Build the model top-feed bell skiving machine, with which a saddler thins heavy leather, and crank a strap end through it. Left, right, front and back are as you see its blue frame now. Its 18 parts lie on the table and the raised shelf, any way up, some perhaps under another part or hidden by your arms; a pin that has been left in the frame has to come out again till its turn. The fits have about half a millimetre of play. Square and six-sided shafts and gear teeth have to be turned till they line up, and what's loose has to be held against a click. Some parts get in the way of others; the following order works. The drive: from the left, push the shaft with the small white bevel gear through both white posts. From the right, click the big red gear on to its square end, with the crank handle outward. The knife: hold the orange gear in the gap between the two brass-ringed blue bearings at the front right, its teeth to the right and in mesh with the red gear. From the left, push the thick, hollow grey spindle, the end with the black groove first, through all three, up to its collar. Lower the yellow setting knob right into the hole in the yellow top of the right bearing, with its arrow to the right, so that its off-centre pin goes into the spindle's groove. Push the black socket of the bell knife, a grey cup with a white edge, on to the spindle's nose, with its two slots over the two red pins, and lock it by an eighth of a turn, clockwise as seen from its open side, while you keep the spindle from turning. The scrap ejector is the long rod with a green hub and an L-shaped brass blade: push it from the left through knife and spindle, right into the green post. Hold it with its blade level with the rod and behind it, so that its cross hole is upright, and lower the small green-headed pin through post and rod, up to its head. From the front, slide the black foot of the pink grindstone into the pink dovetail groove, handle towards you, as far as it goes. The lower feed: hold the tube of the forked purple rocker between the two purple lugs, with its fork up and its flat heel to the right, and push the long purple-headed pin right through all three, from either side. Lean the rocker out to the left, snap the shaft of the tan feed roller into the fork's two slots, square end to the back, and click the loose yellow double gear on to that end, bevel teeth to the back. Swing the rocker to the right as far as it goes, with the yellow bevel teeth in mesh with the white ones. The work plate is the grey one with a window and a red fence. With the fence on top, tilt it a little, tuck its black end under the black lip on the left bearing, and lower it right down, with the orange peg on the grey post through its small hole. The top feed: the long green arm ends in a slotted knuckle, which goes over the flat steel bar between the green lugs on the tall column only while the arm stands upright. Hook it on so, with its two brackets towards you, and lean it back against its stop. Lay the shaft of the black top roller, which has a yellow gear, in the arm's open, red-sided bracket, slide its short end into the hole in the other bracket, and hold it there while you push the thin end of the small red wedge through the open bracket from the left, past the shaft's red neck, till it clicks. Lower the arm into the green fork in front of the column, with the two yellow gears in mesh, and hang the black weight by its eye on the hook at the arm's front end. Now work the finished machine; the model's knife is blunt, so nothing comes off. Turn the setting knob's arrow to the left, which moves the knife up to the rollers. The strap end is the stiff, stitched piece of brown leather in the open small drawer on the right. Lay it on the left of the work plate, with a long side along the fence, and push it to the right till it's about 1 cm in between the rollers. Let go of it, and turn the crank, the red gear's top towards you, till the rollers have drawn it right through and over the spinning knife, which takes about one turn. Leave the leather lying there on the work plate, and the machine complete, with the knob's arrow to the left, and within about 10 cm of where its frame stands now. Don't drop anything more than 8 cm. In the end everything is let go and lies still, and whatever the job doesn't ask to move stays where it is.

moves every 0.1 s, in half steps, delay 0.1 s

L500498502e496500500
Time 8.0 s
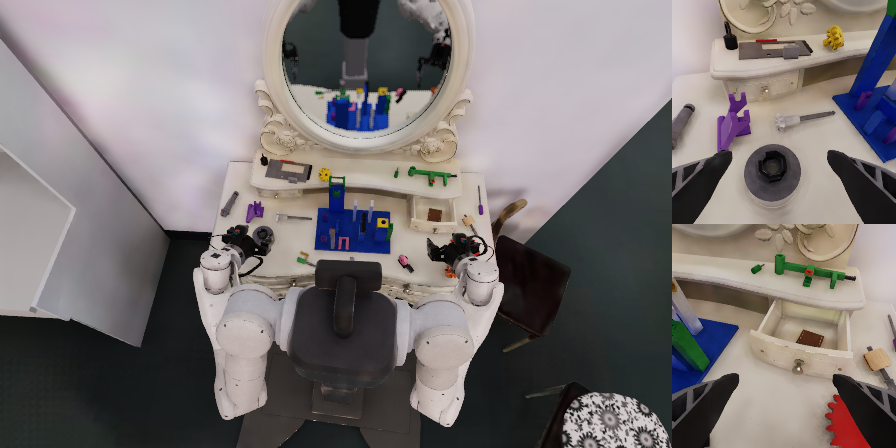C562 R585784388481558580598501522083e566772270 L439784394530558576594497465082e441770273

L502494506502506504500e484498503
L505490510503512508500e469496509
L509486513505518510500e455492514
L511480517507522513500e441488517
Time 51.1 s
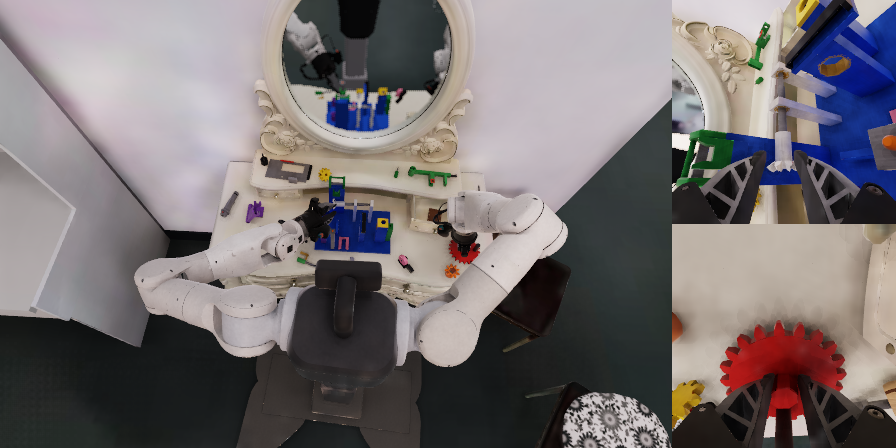C562 R612807390524597497513500599022e603681345 L500778413562543565496585447025e394732329

R500476500 L497492488506510500475
R502468502 L493494487508512499489
R502468502 L497494484508514497500
R502474502 L495498486506510500500
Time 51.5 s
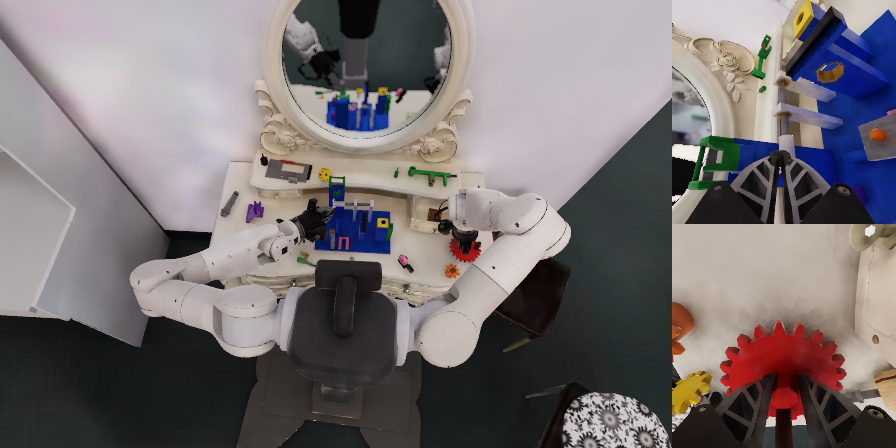C562 R612803390524597497513500599022e603679344 L499776411567539563494587452000e393730328

R500474500 L495498488504508500500
R496472500502498502490 L497496486506510500500
R494470502502496504490 L497494488508512499500
R494470500502496504490 L495498488506512500500
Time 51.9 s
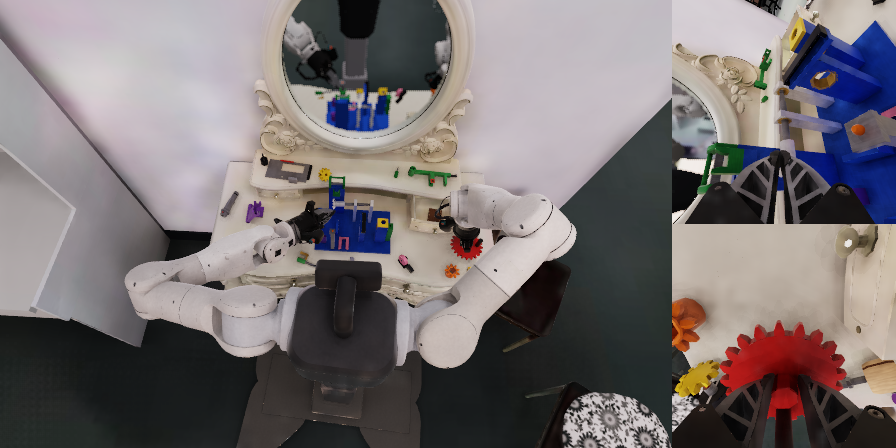C562 R611797390523597498511500599022e603675341 L499775408573535559491590457000e391728326

R494470500 L493496489506512500500
R496480500502498502490 L495498492504508500500
R492480503502496504490 L496500496504506502500
R488478501504494506490 L498500494504506500500
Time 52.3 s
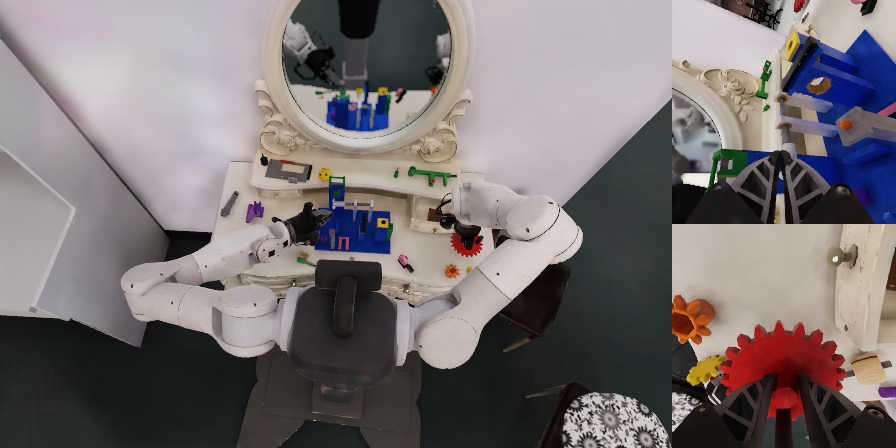C562 R609792390522598499509499600022e603672338 L498774406577533555489591461000e390727324

R486472503504492506490 L496500496504508500500
R486472503504492506490 L496500494506508500500
R486472503504494506490 L496500496506508500500
R486474501504494506490 L498500494504508500500
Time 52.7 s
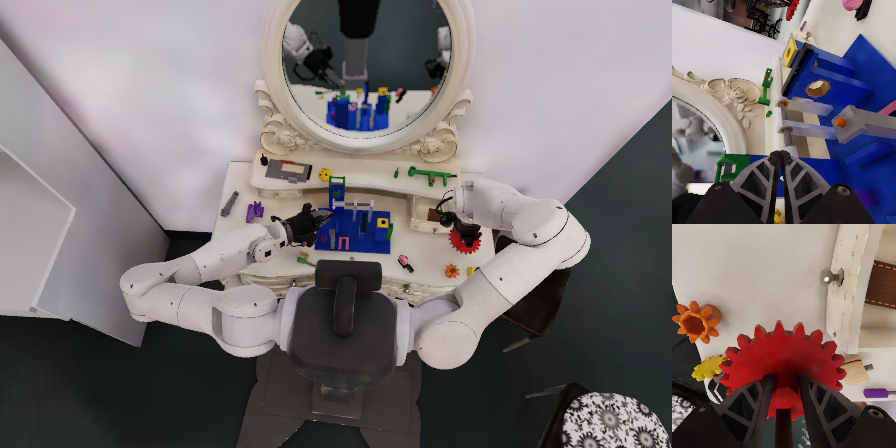C562 R606787391518598503504496600022e604669334 L498773406580530552488593465000e390726324

R486474503504494506490 L496500496504508502500
R490482503 L496500498504506502500
R490482503502496504490 L496502502504506500500
R488478501502494504490 L498502502504508500500
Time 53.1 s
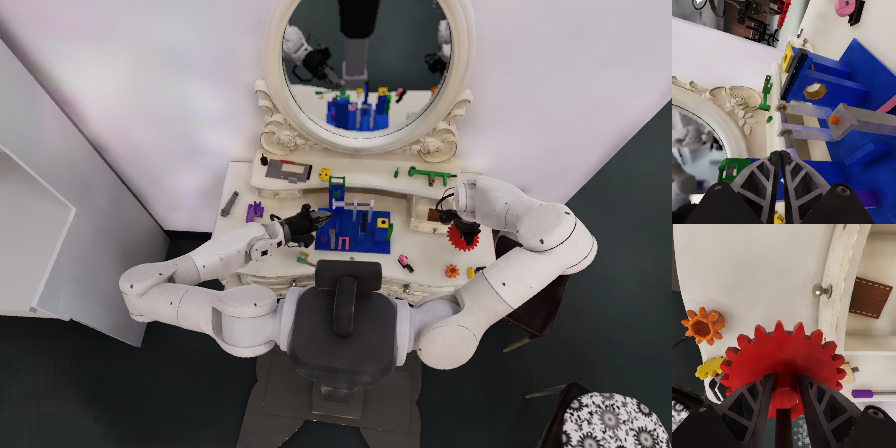C562 R604783391515599506500494600022e605666330 L497773405583529549486594468000e390726324

R486474501504492506490 L498502504506508500500
R486474501504492506490 L498502504506508500500
R486474501504494506490 L496504502504508500500
R484472503504494506490 L496502502504508500500
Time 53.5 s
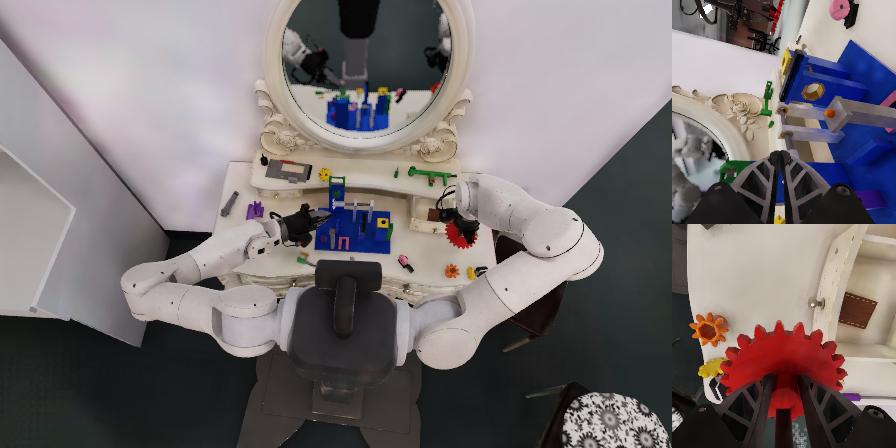C562 R601779391511599509496492600022e605664327 L497774406585527545485595472000e390727325

R484472503502492506490 L498502504506508500500
R490482503502494504490 L498502502504504500500
R492484503502496504490 L498504504504506500500
R488480501504494506490 L499506506504508500500
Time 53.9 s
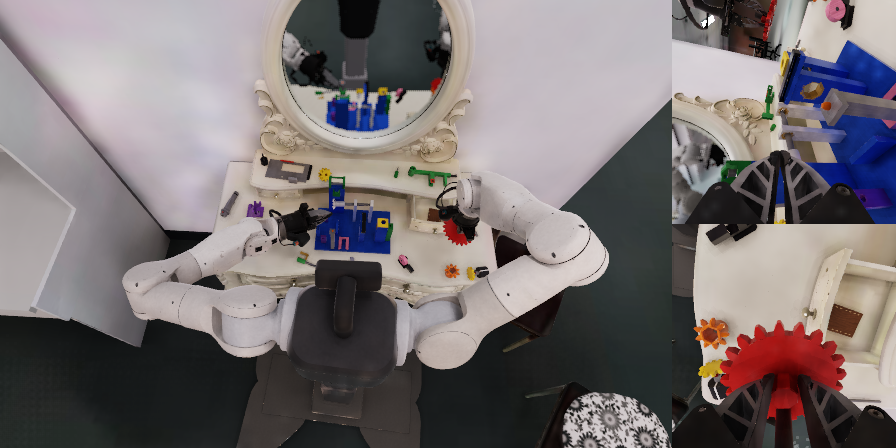C562 R598774392507599511492490599022e606662323 L497774406588525541485596476000e391728326

R486472503504494506490 L497508512504508500500
R484472501504494506490 L497508512506508500500
R484474503504492506490 L497508512506508500500
R484474501504492506490 L497508510506508500500
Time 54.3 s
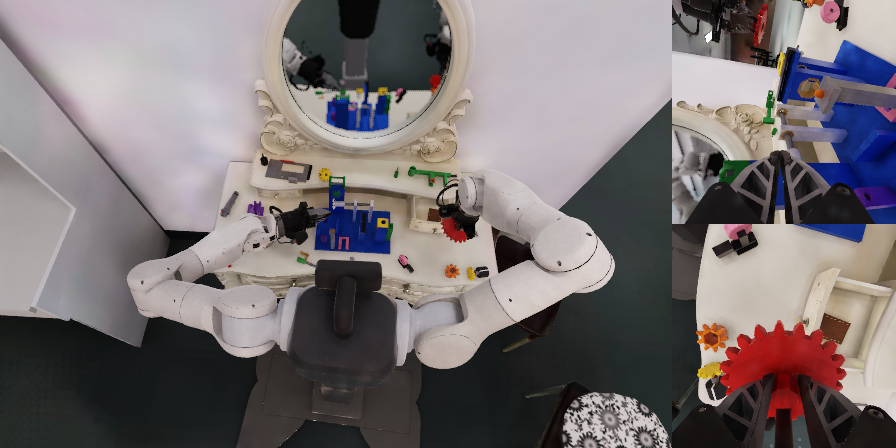C562 R596769392504599514488487598022e606661320 L497775408590523538484597479000e392729328

R486474503504494506490 L497506510506508500500
R490482503502496504490 L497504506
R490482503502496504490 L497506508502504502500
R486478501502494506490 L499508510504508500500
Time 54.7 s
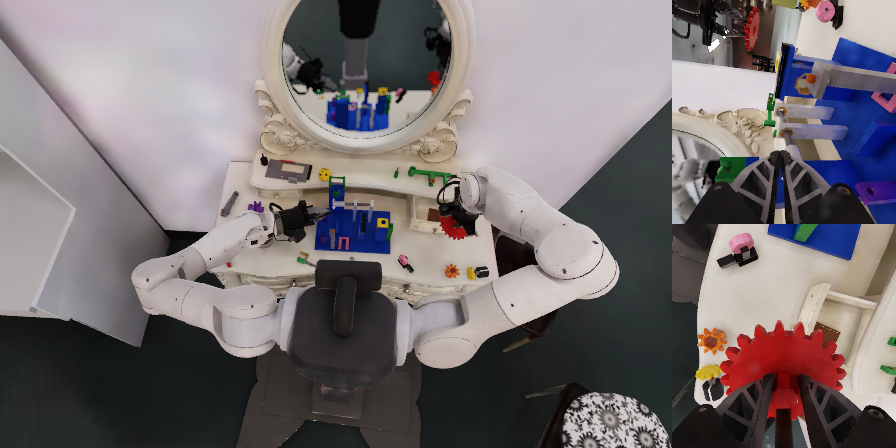C562 R593765393500599516484484597022e607660316 L496777410592521534484597483000e394731330

R484472503504492506490 L499510514506508500500
R484474503504494506490 L497510516504506502500
R486478503504494506490 L497508514504508500500
R486480503502494506490 L497506512504508500500
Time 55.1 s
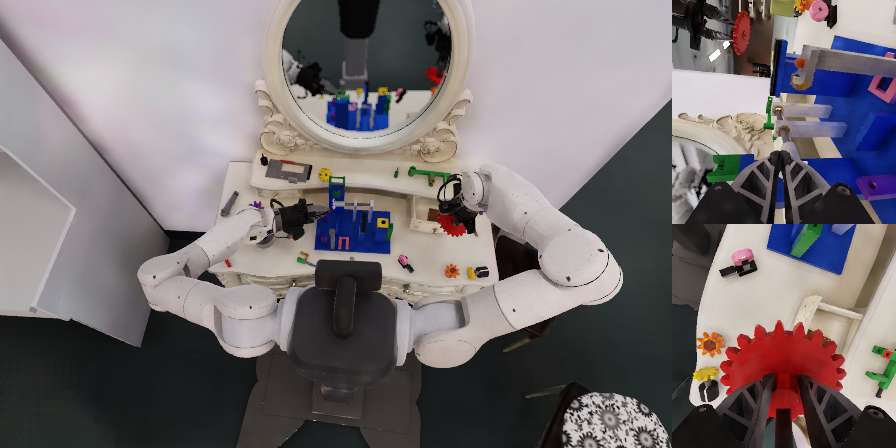C562 R590760393495598518480481596022e607660314 L496778412594519529484598487000e396733333

R490482501502494504490 L497508512504504500500
R490482503504496504490 L497506510504504500500
R490484503502496504490 L499506506
R494488500 L499504506502504502500
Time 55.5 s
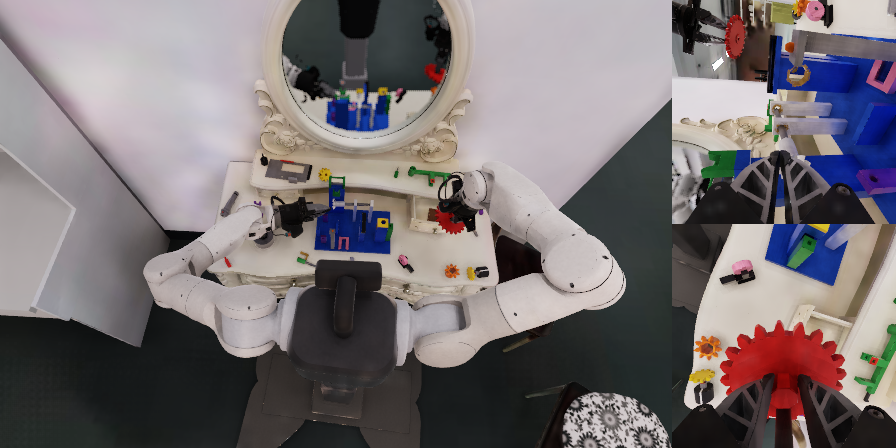C562 R588757393492598519477479595022e608660312 L496779414594519527484598490000e398735335

R496492502 L500504506504506500500
R498496502 L499506510504506500500
L497508510
L497506508502504500500
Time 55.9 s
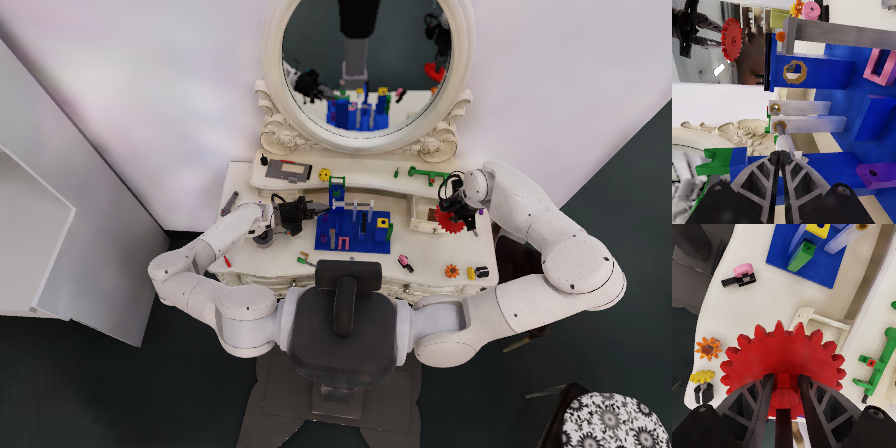C562 R588756393492598519477479595022e608660311 L496780416595518524484598492000e400736337

L499506506504506500500
L499506508
L499506508502504502500
L499506508502506500500
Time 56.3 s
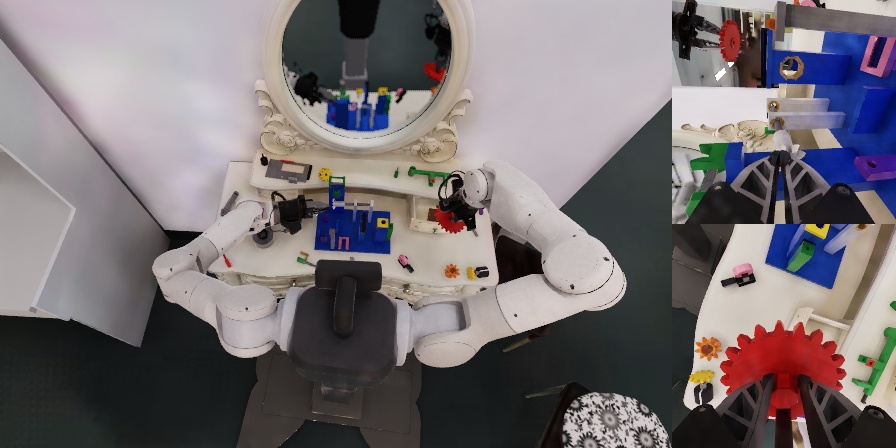C562 R588756393492598520477479595022e608660311 L496781417596517522484599495000e402737339

L499504508502504500500
L497506508502504502500e507492517
L499506506504506500500e510492519
L499506508504506500500
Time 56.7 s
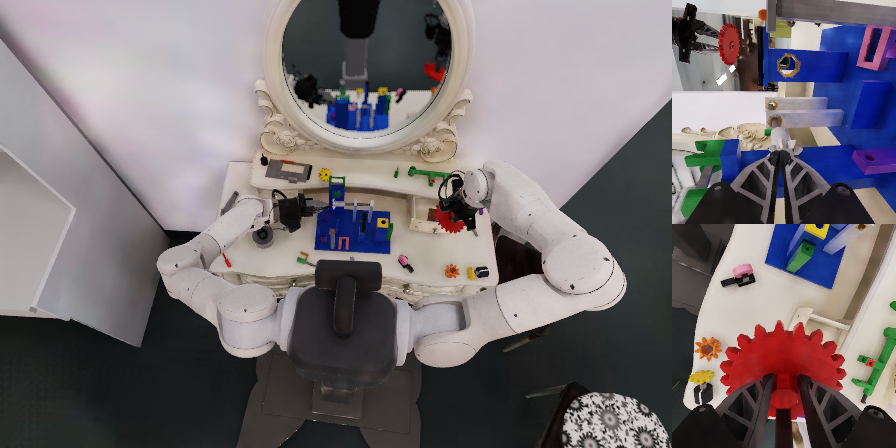C562 R588756393492598520477479595022e608660311 L496782419597516518485599498000e404738342

L497508508
L497504506
hold
hold
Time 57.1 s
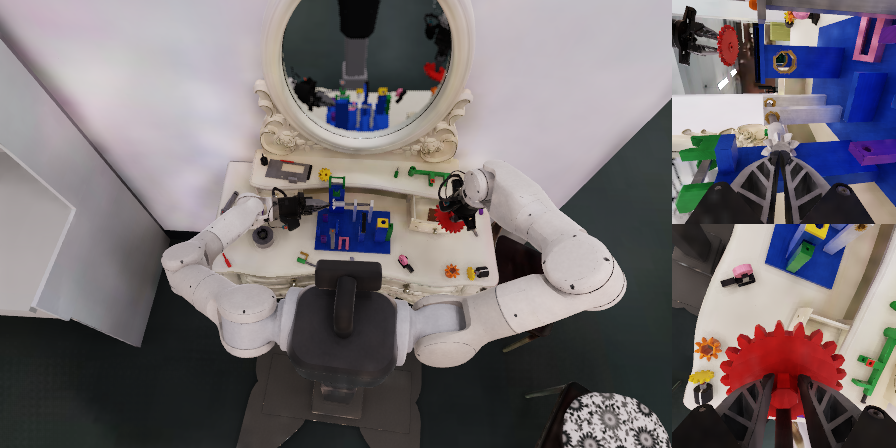C562 R588756393492598520477479595022e608660311 L495783420597516518485599498000e406738344

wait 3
L504500500
L508500499
L508500499
L510498499
L510498499
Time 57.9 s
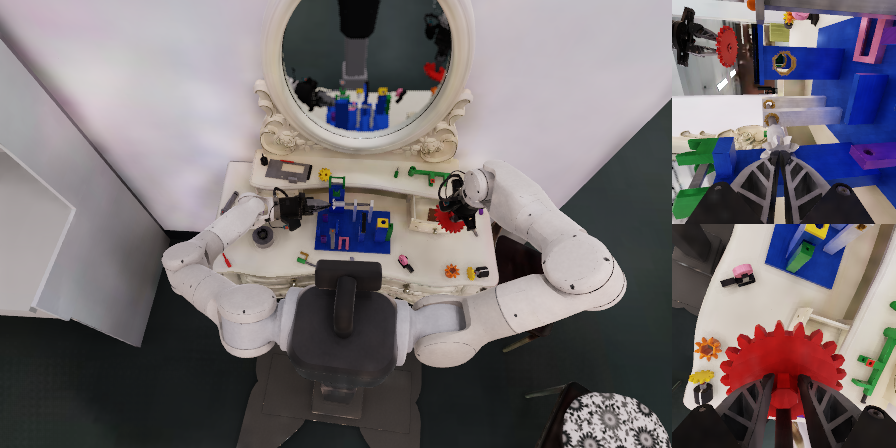C562 R588756393492598520477479595022e608660311 L496783420597516517484599498000e406738344

L510498499
L508500499e501488510
L510500499e501488512
L508498499
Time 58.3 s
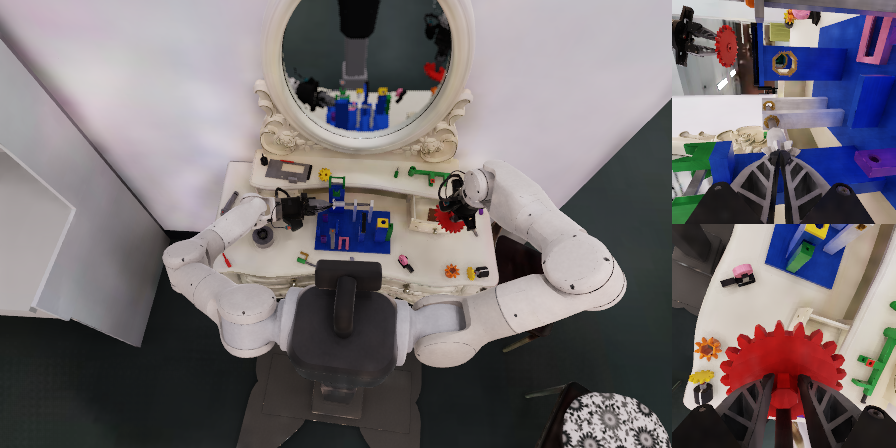C562 R588756393492598520477479595022e608660311 L498783420597516517484599498000e406737345

L508498501
L510498499
L510498499
L508498499
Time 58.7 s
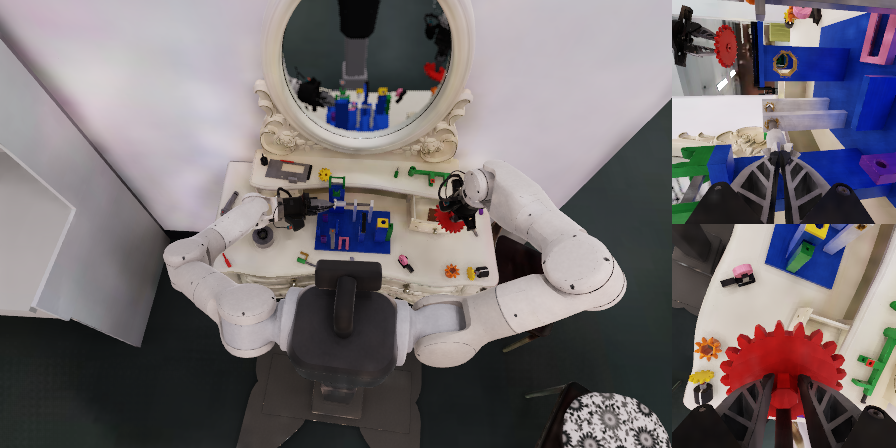C562 R588756393492598520477479595022e608660311 L500783419597516517484599498000e406737346

L510500499
L510500499
L510500499
L510500499e503490510
